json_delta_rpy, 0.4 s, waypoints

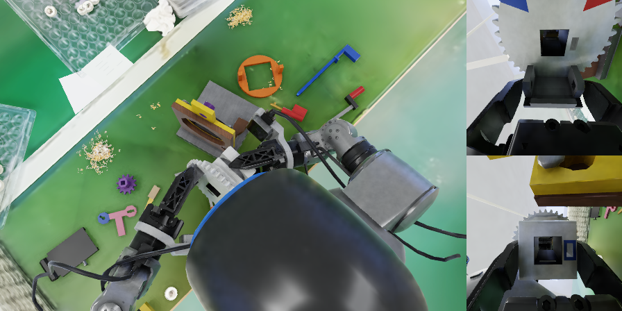R 159 -46 165, 43 85 28, 7 28 -96, 60. L 196 20 186, 33 -92 -23, 9 27 -96, 75. Camera 91 14 765, 14 -13 -98, -69 -72 0

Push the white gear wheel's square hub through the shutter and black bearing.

{"right": {"position": {"x": 0.2, "y": -0.1, "z": -0.3}, "rotation": {"roll": 0.0, "pitch": 0.1, "yaw": 0.0}, "grip": 0.23}, "left": {"position": {"x": 1.3, "y": -2.0, "z": -1.0}, "rotation": {"roll": -0.2, "pitch": 0.1, "yaw": 0.1}, "grip": 0.44}}
